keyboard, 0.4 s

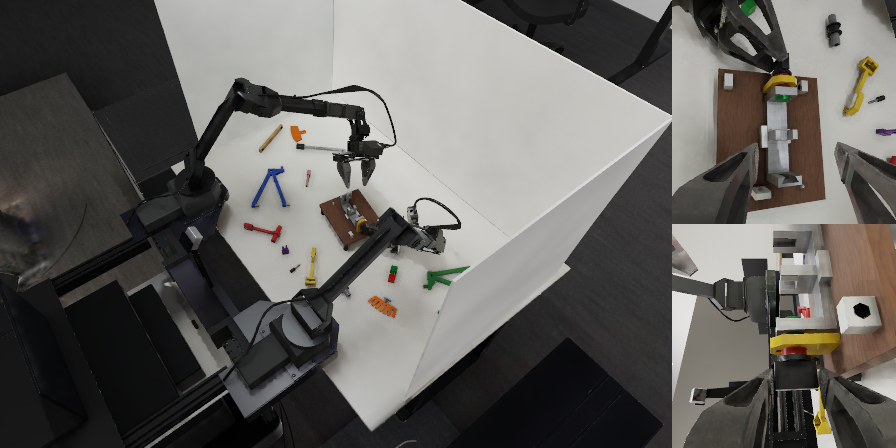R 105 1151 803, -95 6 30, 6 100 -1, 32. L 61 1061 916, 1 77 -64, -87 -31 -38, 55. Camera 1231, 0 81 58, 100 0 0

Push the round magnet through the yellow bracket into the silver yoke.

R> a2 w4 l1 x32
